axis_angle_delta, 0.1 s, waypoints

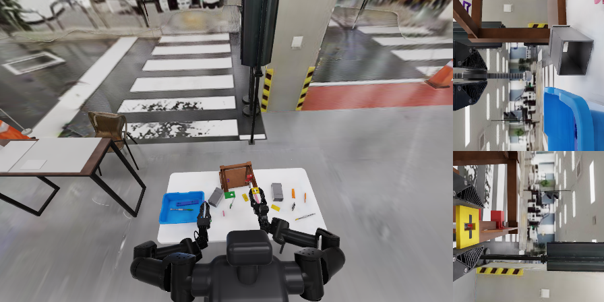R 518 -124 265, 99 11 1, 11 -99 1, 49. L 456 216 194, 99 1 -15, -1 100 1, 13. Camera -84 47 1376, 65 1 -76, -2 -100 -3

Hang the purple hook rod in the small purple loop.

right position: -0.6 1.2 0.0; rotation: 0.24 0.14 0.96 1.4; gripper: 0.5
left position: 0.0 0.0 0.0; gripper: 0.0
